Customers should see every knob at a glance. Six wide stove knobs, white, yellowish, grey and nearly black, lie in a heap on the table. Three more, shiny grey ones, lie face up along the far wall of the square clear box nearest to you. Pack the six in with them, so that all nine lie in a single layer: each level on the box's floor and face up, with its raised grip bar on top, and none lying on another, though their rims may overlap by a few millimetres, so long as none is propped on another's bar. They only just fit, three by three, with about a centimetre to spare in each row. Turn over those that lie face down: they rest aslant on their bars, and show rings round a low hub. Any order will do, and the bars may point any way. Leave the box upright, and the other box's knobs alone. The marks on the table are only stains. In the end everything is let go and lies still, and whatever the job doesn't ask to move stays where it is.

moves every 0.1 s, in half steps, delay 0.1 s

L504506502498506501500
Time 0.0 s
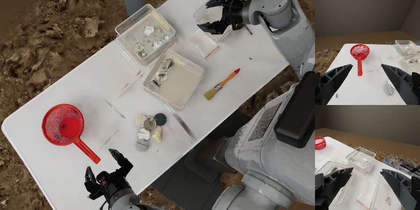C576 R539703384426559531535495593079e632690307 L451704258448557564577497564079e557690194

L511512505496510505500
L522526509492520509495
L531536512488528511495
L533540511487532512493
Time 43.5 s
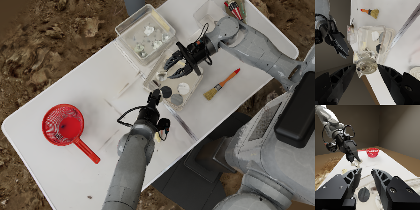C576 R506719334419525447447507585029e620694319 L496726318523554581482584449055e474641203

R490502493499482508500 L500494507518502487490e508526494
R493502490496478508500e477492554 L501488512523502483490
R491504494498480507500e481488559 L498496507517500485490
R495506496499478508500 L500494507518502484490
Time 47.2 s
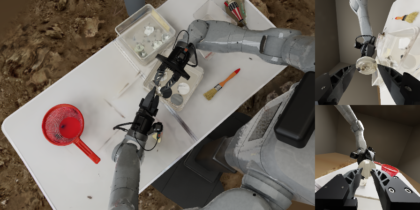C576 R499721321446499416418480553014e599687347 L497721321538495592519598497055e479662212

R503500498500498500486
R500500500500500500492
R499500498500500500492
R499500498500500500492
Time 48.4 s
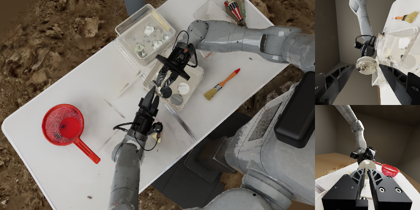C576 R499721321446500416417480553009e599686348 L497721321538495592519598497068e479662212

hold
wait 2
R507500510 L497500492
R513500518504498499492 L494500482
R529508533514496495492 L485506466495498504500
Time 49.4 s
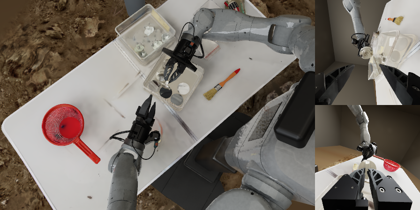C576 R508724329452517414413476544009e605680356 L493725312535508593514598486069e479657204

R548520529538488487492 L481530474469492515500
R543516525536488488492 L485530476466492515500
R543516525536488488492 L485528476467492516500e507474462
R539514523536488488492 L487522479469492515500e508480467
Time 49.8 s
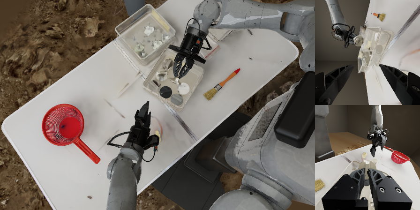C576 R517728334462544419408474529009e611672362 L490733306528535590505593463069e479650197

R535512521536486488492 L485520483469492515500
R531510519535486490492 L488516487467492516500
R530510518535488490492e508464521 L488514487467492516500
R527510517535488487492e507466520 L492512489469492515500
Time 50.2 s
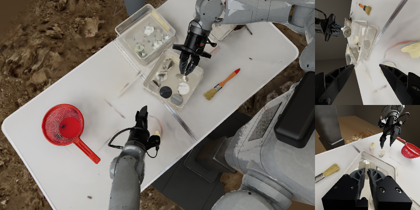C576 R524731339473566430404476514009e614666366 L487739302517559579497581441069e480646192

R526508515535486487492 L492514489469492515500
R512502506521492495492 L498504497482496509500
R512502506521492495492 L499502498482496509500
R515508511527492490492 L494510492474494512500
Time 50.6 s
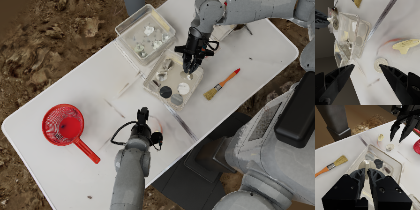C576 R528733341483581444402481502009e615661368 L485742300507574567494567426069e479644193

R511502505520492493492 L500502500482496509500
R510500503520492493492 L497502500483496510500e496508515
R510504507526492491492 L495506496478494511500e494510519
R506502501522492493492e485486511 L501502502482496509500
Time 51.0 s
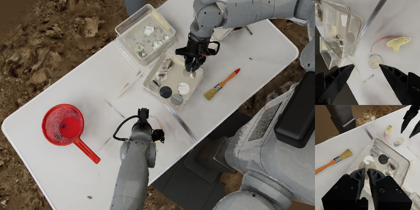C576 R531734344491590458401488494009e614660369 L484744298499584554492554416069e477644197

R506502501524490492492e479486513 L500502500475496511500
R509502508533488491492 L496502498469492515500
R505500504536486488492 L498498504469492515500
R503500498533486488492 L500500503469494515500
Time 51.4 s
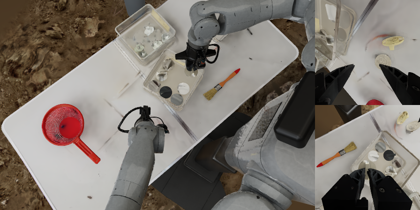C576 R533735346501598481401498484009e608659371 L484745296487594532493532405069e474645208

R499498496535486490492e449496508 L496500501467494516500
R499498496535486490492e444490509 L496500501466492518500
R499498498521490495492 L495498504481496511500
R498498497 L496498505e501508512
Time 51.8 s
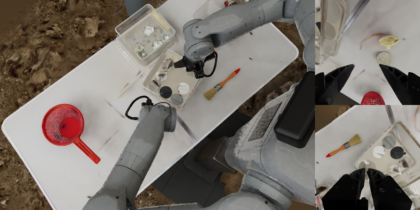C576 R533735345508600501403508477009e601660372 L483745296477596513495512401069e472646221

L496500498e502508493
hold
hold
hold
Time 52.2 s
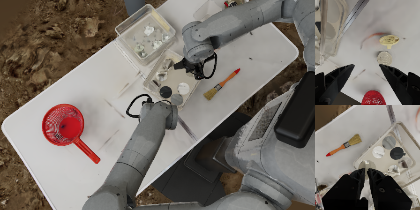C576 R533735345508600503403509476009e600659372 L483745296476596512494511401069e472647222

L499500481499496498500
L500498466500492497500
L504500455500492497500
L506500458499494498500
L506500464499496498500
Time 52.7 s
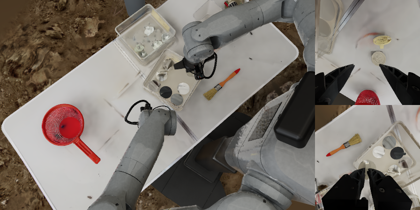C576 R533735345508600503403509477009e600659372 L483745290477597511499511401069e472646217

L504500472499496498500
L502500476
L503500480500498500500
L504500485
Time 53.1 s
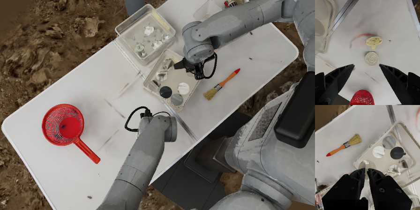C576 R533735345508600503403509477009e600659372 L483745285477597510502511401069e472645213

L503500488500498500500
L503500488
L502500486500498497500
L502502486
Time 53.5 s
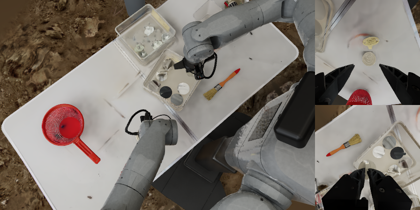C576 R533735345508600503403509477009e600659372 L483745282477597510504511401069e473645210

L501502492
L503500498
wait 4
R500510497 L497516500
R502520496 L493532500500502500500
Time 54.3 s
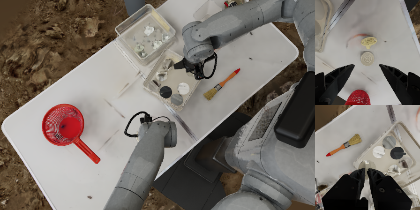C576 R533735345508600503403509477009e599659372 L483745281478597510504511401069e473645209

R502538493 L488554501498506501500
R504548492e485494503 L487562502497508500500
R506546491e484490505 L487560499499506498500
R504526502500500497492 L490540500
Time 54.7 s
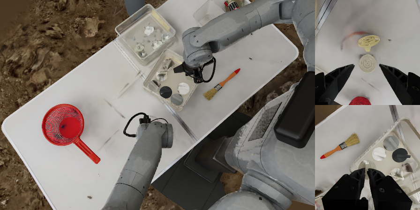C576 R533742344508600502403508477009e598660371 L481755282479597511500511401069e474648211

R500524500 L496518498
R499528498 L498504501
R502530496e487496502
R502526496e486492505
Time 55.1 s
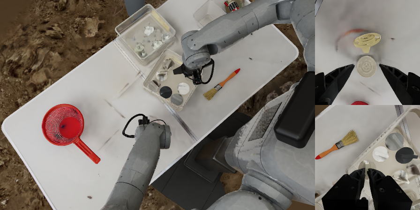C576 R533747344508600503403509477009e597660371 L480758282479597511499511401069e474650212

R500518503
R498514501
R499514498
R500514497
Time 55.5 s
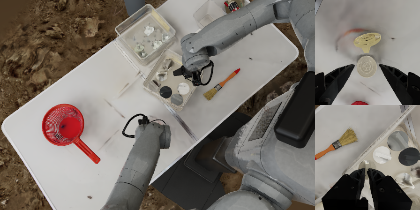C576 R533751344509600503403509477009e595659372 L480758282479597511499511401069e474650212

R502514496e491492504
R502514496e489490505
R498508501
R498504501499500498514 L500500500500502500469
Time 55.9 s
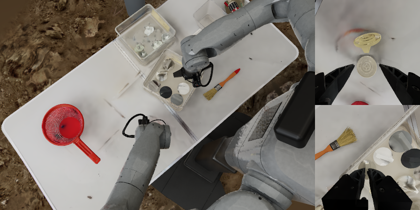C576 R534753344509600503403509477009e594658372 L480758282479597511499511401069e474650212

R499500498497500500509 L500500500500502500469
R499500498498500501506 L499500498500500500481
L499500498500500500489
L500500500500500500489
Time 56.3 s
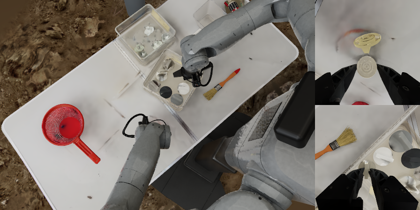C576 R533753344509600502403509477018e594658372 L480758282479597511499511401050e474650212

L500500500498500501489
hold
hold
hold
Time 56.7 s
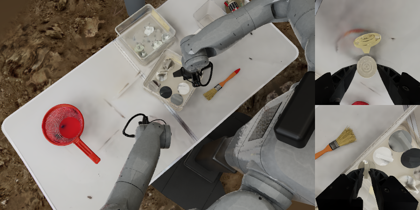C576 R533753344509600502403509477018e594658372 L480758282479597511499511401050e474650212

hold
R500488500 L500488500
R498476501 L500476500
R494454502 L501454504506504501490
R492436503498498504500 L502438509508510501490
R482434499493494515500 L508440524514520505490
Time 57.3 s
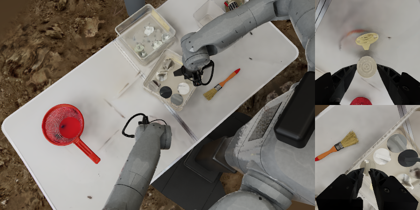C576 R533748343509600501403509477018e595656373 L480753282478597512497512401050e474647210

R478440497488492521500 L514446539518528507490
R469454488485490526500e537466513 L523458545518530507490
R459462485483488527500e532472509 L522464551519532509490
R458468484483488527500 L524468549520534507490e503500488
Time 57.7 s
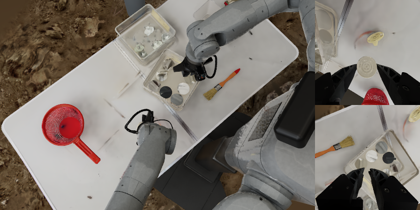C576 R528737341494599491405491470018e602650375 L483743290477593528477523405050e473643206

R458470484481490529500 L524470547520532507490e505500484
R465476483480490527500 L522472543520530507490
R468478484482488526500 L522472543520532507490
R469480485483488527504 L518474539519532509490
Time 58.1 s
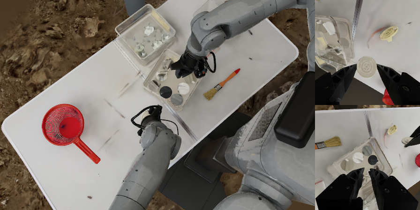C576 R519731336475594476412467465018e607647376 L487737300480586547454534418050e474642204

R470482490483490527500 L517476537519532509490
R477486492482490526500 L516478533520532507490
R477486492482490526500 L512480531520532507490
R481488494482490526500 L510482527519532509490
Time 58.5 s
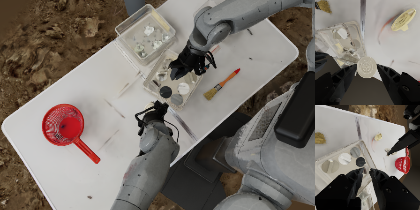C576 R513726332459582460425445464020e612646375 L491732308489577563434541438050e474641202

R481490494482490526500 L509482526517532510490
R485494496483490525500 L508484524519530509490
R485494496483490525500 L507486522519530509490e505506489
R488496497482490526505 L506488518519530509490e504508492
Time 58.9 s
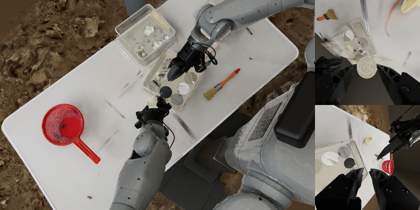C576 R508723330448566446441427466020e614647375 L494728313501567574419544462050e474640201

R488496497482488526505 L505488521519530509490
R492498496481488524500 L503490518519530509490
R490498497481490524500e492536489 L505490516519532509490
R494504499489494513500e496526491 L499496508511518505490
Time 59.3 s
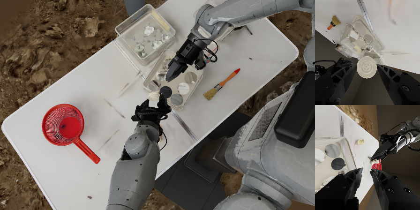C576 R506720329442547433460412473025e613651374 L496725317515556581410542488050e475641201

R496504498488496514500 L499496508511518505490
R495498496485492521500 L505492511515524507490
R498506501489494513500 L499496508512516506490
R496504501489494515500 L500496507512518506490
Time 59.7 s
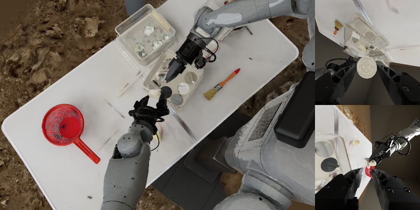C576 R505720328441533427473406480025e611656372 L496724319525550583408539505050e474641203

R496498498485490523500 L506496508515528507490
R499506498488494514500 L499500506511518505490
R498508501488494514500 L496500505512518506490e499514513
R500502500485490523500 L506496505518528507490
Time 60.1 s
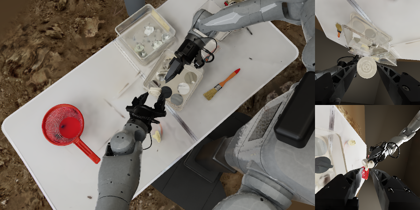C576 R504719328441518421487402487025e607661370 L497723320536544582409534522050e473642207

R500508500489494513500 L499496508520532507490
R498510501e480498503 L496500505519532509490
Re488490507 L495500504520530510490
L498500504520530510490
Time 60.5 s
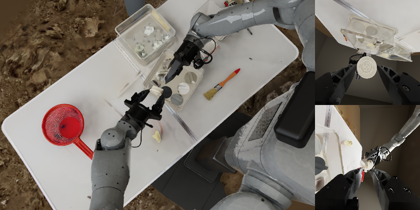C576 R505720328443508418495400493025e602664369 L498722320553535577415524547050e472645212

R498500504 L498502504512518506490
L495502504
hold
L502498503
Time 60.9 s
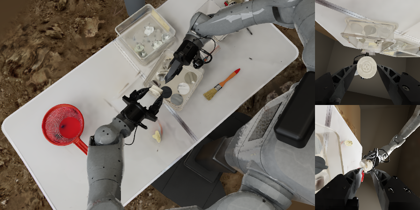C576 R505720328443509418495400493025e602663369 L498723321560532574420517557050e472647217

L502496503
L501496502
L501498502
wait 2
R488502487497498500500
R479504478
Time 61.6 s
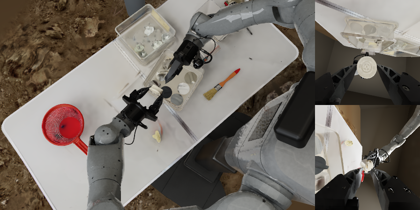C576 R504720328443509418495400493025e601664369 L498722321560532574420517558050e472647217

R477502472496496498500
R483502477
R486502481496498498500
R488502484
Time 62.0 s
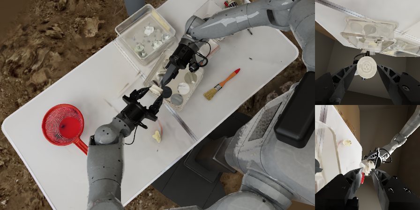C576 R500721324444508417493400495025e598665368 L498722321560531574420517558050e472647217

R489502485e481496501
R493500488499498498500e481492504
R495500489
R492500489
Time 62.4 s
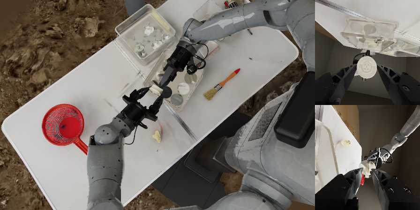C576 R499721322445508417492400496025e595665368 L498722321560531574420517558050e472647217

R492502489497498500500
R494500492
R498500494499498498475
R499498496500498500475
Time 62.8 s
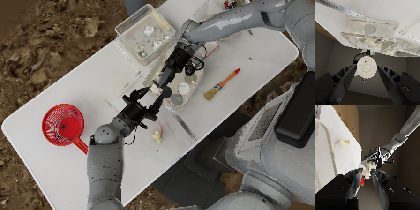C576 R498721321445507417492400496019e594666368 L498722321560531574420517558050e472647217

R499498496500498500487
R499498496500498500491
R499498496500500500491
R499498496500500500492
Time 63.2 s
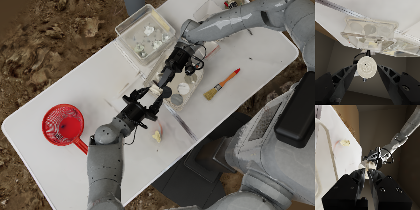C576 R497721321446508416492400496009e593666368 L498722321560531574420517558050e472647217

hold
hold
hold
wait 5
L502500499500500500517
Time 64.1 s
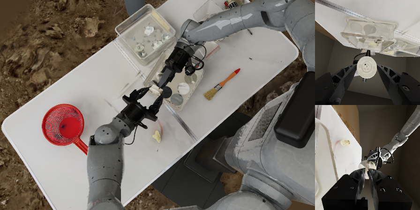C576 R497721321446508416492400496009e594665368 L498722321560532574420517558050e472647217

L502500499500500500517
L500500500500498500512
hold
hold
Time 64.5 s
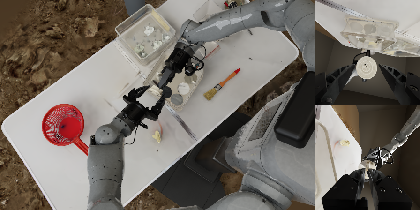C576 R497721320446508416492400496009e594665368 L498722321560531574420517557065e472647217

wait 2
R506502508 L492498489
R512502516500500497492 L486494481498502501500
R523508535507506490492 L480494463496504508500
R533512548514508482492 L476498451493506515500
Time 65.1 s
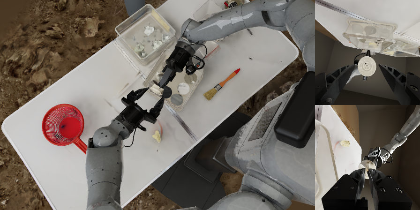C576 R499721322445509417490401495009e595664369 L496722318560533573420517558065e472646214

R538512552518510477492 L489514441489510523500
R534512550521512475492 L505528442487512529500
R535514544520512473492 L514532445486512532500
R532512541520512473492 L518532447486514532500
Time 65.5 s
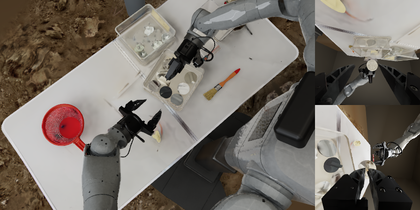C576 R506726333442533425469406483009e606656373 L495727305556552564423506563065e472639207

R530512538523514473492e535450514 L517530453486514532500
R527510537523514473492 L516528454487514529500
R526508533523512473492 L515524459487514529500
R524508532521512475492 L513524461486514532500
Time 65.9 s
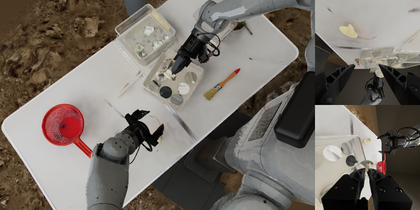C576 R512729339444553436451417474009e612648375 L498734296550568554429496570065e473635203

R522506526520512473492 L514520465486514532500e505490484
R519508526522512472492 L514520468487514529500e503492488
R515504521521512475492 L512514476488512531500
R514502519521512475492 L511514477488514531500
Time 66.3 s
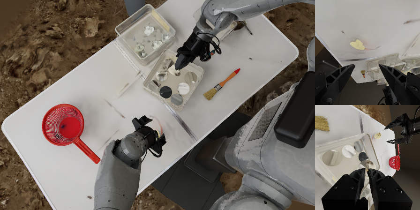C576 R516732345452573451433434468009e615643375 L499739288536584542438488577065e473632201

R508500511512506486492 L511506487493510518500
R504498509512506486492 L509506488491508519500
R509504516517510480492 L504510485489510525500
R502498506512506486492 L510504490492510516500
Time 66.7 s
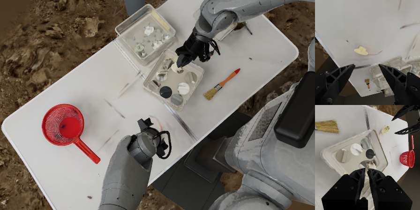C576 R519734348461584463421449466009e615642376 L500741285523592533446484582065e473630203

R501498504512506486492 L506504491492510516500
R503502508514508482491 L500506490491510522500
R500498503513506483492 L507504492493510520500
R501498504514508482492 L507504492491510522500e489480553
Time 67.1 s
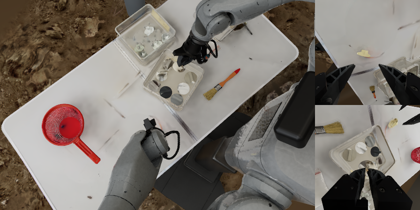C576 R520734350470592474414462466009e611642376 L500743282512596526454482587065e471629208

R501498504517510480492e468518501 L504506492489512525500e488478571
R498498501512506486492e473516500 L502504493490510520500
R496500498513508483492 L502502493490510520500
R504504505518512474492 L501502494488512528500
